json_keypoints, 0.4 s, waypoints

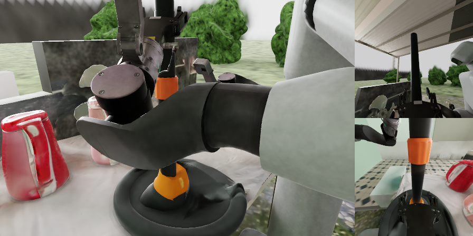R 307 194 231, 9 96 -26, 100 -9 -1, 69. L 289 287 509, 42 -78 47, -88 -47 0, 67. Camera -23 659 473, 55 -76 -35, -81 -59 -1
{"right": {"points": [295.9, 78.5, 262.6, 262.2, 198.0, 231.3, 351.1, 189.6, 230.8]}, "left": {"points": [239.4, 380.4, 452.3, 250.9, 266.4, 508.7, 327.8, 307.4, 508.6]}}

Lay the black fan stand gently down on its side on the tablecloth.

{"right": {"points": [299.4, 82.8, 263.9, 264.4, 202.2, 232.7, 354.5, 194.3, 232.5]}, "left": {"points": [239.4, 380.3, 452.2, 250.8, 266.3, 508.7, 327.9, 307.5, 508.5]}}
